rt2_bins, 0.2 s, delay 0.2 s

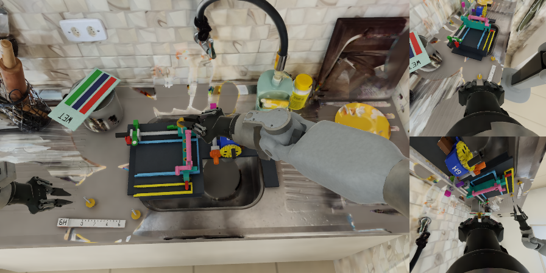R 568 -21 234, 44 75 -50, -87 50 -1, 11. L 412 303 101, 17 -47 -87, -94 -34 0, 22. Camera 126 -62 952, 48 -2 -88, -4 -100 0

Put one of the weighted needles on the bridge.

0 128 128 127 128 129 128 255 128 128 128 128 128 128 201
